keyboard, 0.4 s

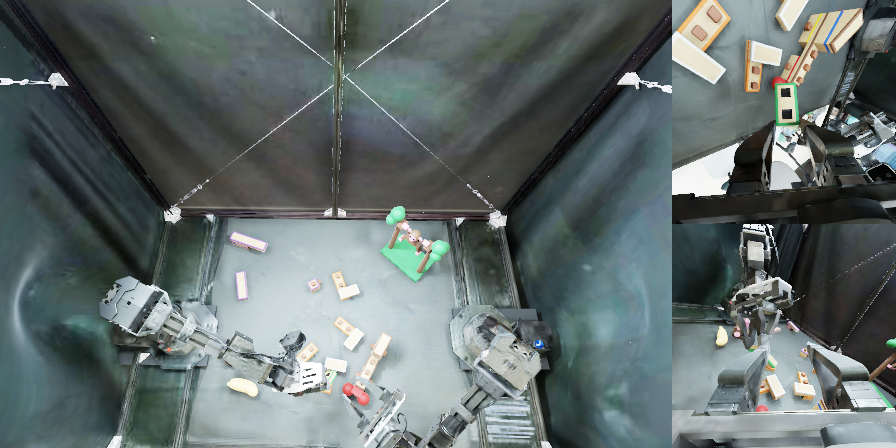R 57 1035 60, -75 -6 65, 63 -35 69, 49. L -23 1088 68, 57 81 -8, 82 -56 12, 30. Camera 1241, 1 89 45, 100 -2 0

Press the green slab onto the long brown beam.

R> z2 L> d22 r57 w16 k22 q16 x30
